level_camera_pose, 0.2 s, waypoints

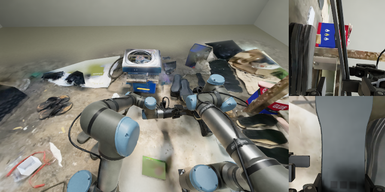R 378 737 463, 0 100 0, 99 0 13, 63. L 307 745 475, 99 0 12, -1 -100 10, 58. Camera 928, 0 77 64, 100 0 0
R595684366500600500599500513063 L577686369599500512499400510058

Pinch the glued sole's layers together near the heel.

R594684370500600500599500513024 L577686365599500512500400504058
